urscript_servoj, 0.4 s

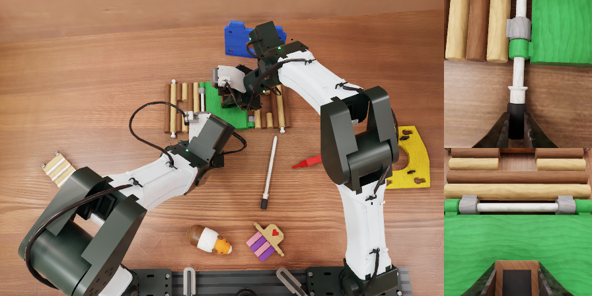R joints 20 138 105 -43 -38 -67, 442 22 36, -1 67 -74, 100 2 1, 26. L joints -36 102 45 -9 -17 -33, 322 82 17, 51 3 -86, 3 -100 -1, 13. Camera 50 10 786, 33 3 -94, -1 -100 -4
servoj([0.3507, 2.4002, 1.8251, -0.7432, -0.6643, -1.1622]) # right
rq_move(183) # right
servoj([-0.6226, 1.7776, 0.7919, -0.1542, -0.2898, -0.5774]) # left
rq_move(218) # left

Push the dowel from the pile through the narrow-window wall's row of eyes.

rq_move(255) # right
servoj([-0.5858, 1.8179, 0.8474, -0.1634, -0.2625, -0.5484]) # left
rq_move(255) # left
